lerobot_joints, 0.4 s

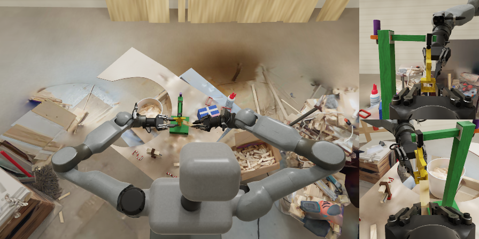R joints 76 30 -115 117 86 -12 -31, 426 -31 212, 18 79 -59, 98 -22 1, 18. L joints 151 26 -101 -98 -78 -16 50, 435 50 226, 3 -100 -9, -100 -3 -1, 30. Camera -119 35 1295, 47 0 -88, 0 -100 -1
{"right_j1.pos": 75.7, "right_j2.pos": 30.1, "right_j3.pos": -114.9, "right_j4.pos": 116.9, "right_j5.pos": 86.2, "right_j6.pos": -11.9, "right_j7.pos": -30.6, "right_grip.pos": 20, "left_j1.pos": 150.8, "left_j2.pos": 25.6, "left_j3.pos": -101.3, "left_j4.pos": -98.4, "left_j5.pos": -78.1, "left_j6.pos": -16.2, "left_j7.pos": 50.3, "left_grip.pos": 33}

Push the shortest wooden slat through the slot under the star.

{"right_j1.pos": 74.8, "right_j2.pos": 31.1, "right_j3.pos": -114.1, "right_j4.pos": 117.2, "right_j5.pos": 86.8, "right_j6.pos": -11.1, "right_j7.pos": -29.2, "right_grip.pos": 0, "left_j1.pos": 150.9, "left_j2.pos": 25.6, "left_j3.pos": -101.3, "left_j4.pos": -98.3, "left_j5.pos": -78.1, "left_j6.pos": -16.4, "left_j7.pos": 50.4, "left_grip.pos": 0}
